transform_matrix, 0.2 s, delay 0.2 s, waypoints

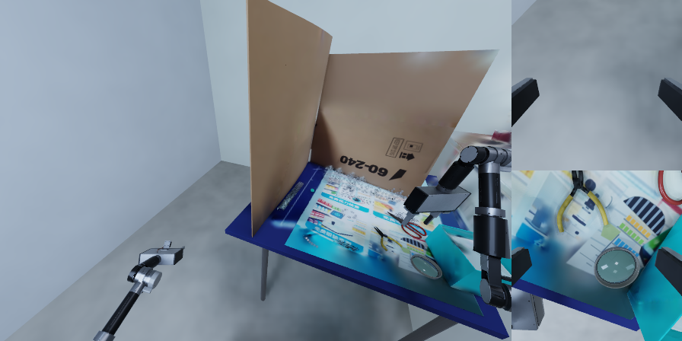R 552 -621 163, 2 1 -100, 5 -100 -1, 82. L 647 416 -130, 74 1 -67, 0 -100 -2, 82. Base. Head 0 32. Camera 138 -2 674, 84 -1 -54, -1 -100 0
right matrix: 0.999 0.051 0.016 0.552 0.051 -0.999 0.008 -0.621 0.016 -0.007 -1.000 0.163; gripper: 0.082
left matrix: 0.672 -0.001 0.740 0.647 -0.018 -1.000 0.014 0.416 0.740 -0.023 -0.672 -0.130; gripper: 0.082
base: 0.000 0.000 0.000
head: 0.000 0.556

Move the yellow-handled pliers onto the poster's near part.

right matrix: 0.999 0.048 0.021 0.553 0.048 -0.999 0.007 -0.622 0.021 -0.006 -1.000 0.163
left matrix: 0.670 -0.001 0.742 0.647 -0.018 -1.000 0.015 0.416 0.742 -0.023 -0.670 -0.130
base: 0.019 0.005 0.019
